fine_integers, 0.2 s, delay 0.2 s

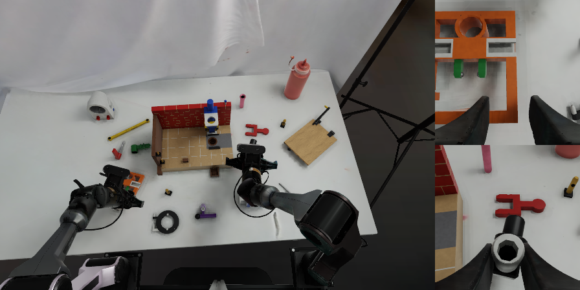R 359 -129 97, 81 -12 -57, -12 -99 3, 24. L 217 288 81, 24 -8 -97, -29 -96 1, 34. Camera -7 -10 940, 42 0 -91, -3 -100 -1
35937,-12912,9660,27123,-1473,14057,2386,21666,28827,8069,30386,-4406,3960,3426

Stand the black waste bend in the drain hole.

36911,-8060,11188,27586,2027,14814,0,21645,28831,8075,30385,-4411,3965,3500
